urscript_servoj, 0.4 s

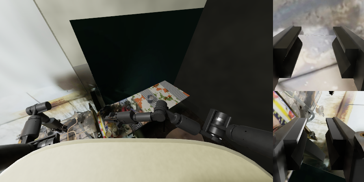R joints -53 89 27 -89 47 44 -105, 396 180 151, 19 85 -48, 10 47 87, 20. L joints -108 -78 68 -68 -4 90 20, 421 653 -129, 0 -1 -100, 9 -100 1, 33. Torso joints 214. Base. Camera 115 -1 719, 68 0 -73, 0 -100 0
servoj([-0.9218, 1.5615, 0.4693, -1.5463, 0.8241, 0.7763, -1.8333]) # right
rq_move(189) # right
servoj([-1.8855, -1.3605, 1.1783, -1.1903, -0.0773, 1.5655, 0.3457]) # left
rq_move(145) # left
set_torso([0.214])
set_base([0.000, 0.000, 0.0000])

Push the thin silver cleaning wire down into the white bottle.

servoj([-1.8971, -1.3688, 1.1689, -1.2605, -0.0542, 1.6452, 0.3133]) # left
rq_move(150) # left
set_base([0.000, 0.000, -0.0002])
